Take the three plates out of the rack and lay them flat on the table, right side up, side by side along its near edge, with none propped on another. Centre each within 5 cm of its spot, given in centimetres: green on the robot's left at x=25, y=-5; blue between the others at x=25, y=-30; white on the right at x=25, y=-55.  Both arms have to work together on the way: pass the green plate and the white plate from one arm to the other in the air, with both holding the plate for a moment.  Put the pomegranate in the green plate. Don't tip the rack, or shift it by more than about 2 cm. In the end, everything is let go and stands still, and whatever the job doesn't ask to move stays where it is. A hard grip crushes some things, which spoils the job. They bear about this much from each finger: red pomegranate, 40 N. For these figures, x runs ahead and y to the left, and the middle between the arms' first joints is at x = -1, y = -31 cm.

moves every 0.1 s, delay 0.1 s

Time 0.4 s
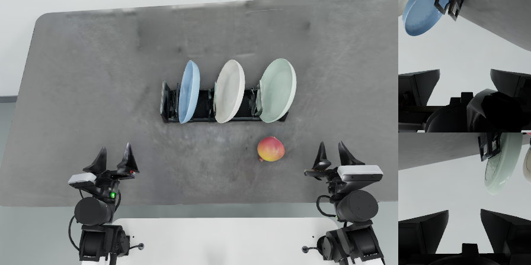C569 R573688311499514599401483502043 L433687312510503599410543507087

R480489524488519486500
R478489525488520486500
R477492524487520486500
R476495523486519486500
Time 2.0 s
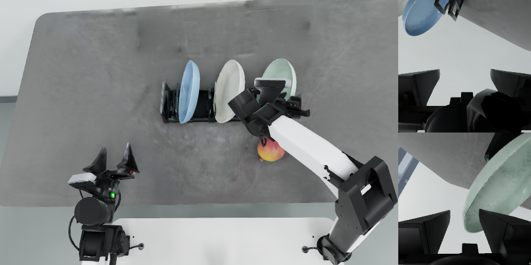C569 R555688346563543565423543546041 L433687312510503599410543507087

R502502502
R502502501
R502502500
R502502500
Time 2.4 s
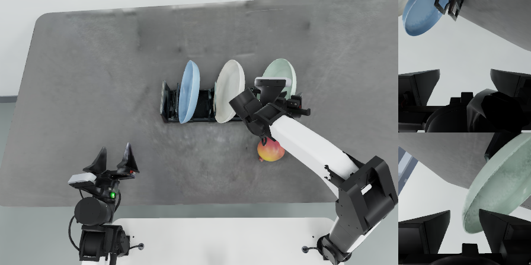C569 R555688347562543565422543546041 L433687312510503599410543507087

R502502500
R502502500
R502502500
R502501500
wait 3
R501501500499501499460
R500501500500501500460
R500500500500500500475
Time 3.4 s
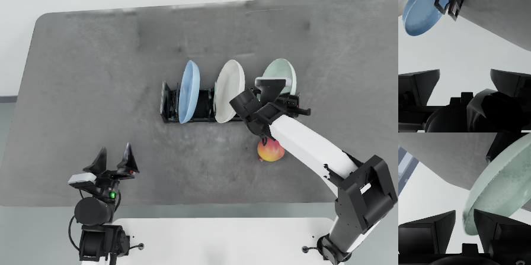C569 R556689347564543564423545546008 L433687312510503599410543507087

R499499501501500501493
R500500500500500500494
R500500500500500500494
R501497500
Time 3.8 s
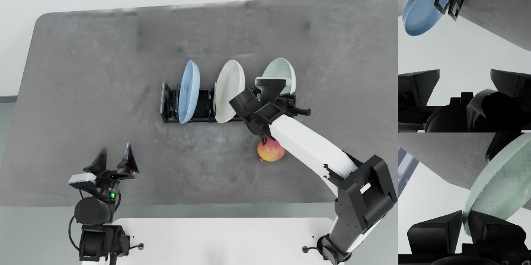C569 R555688347563543565423544546007 L433687312510503599410543507087

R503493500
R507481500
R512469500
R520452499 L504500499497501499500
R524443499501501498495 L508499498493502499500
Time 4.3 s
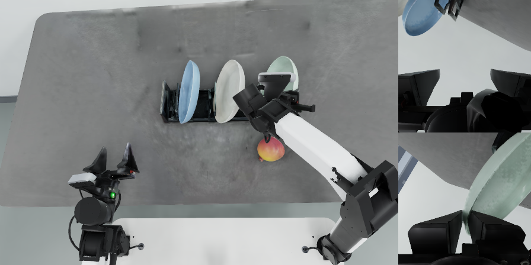C569 R558680347562545565422543544006 L433687311510504599410543507087

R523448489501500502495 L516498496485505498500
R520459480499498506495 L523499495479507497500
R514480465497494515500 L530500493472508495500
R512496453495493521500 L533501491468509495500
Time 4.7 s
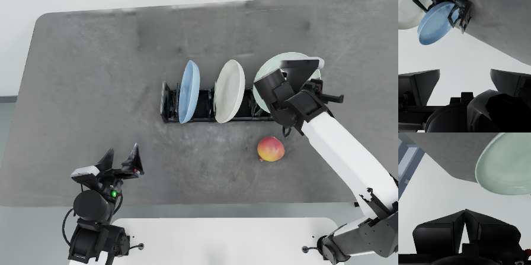C569 R566663340556550566417536543000 L442684309521527594412548506087

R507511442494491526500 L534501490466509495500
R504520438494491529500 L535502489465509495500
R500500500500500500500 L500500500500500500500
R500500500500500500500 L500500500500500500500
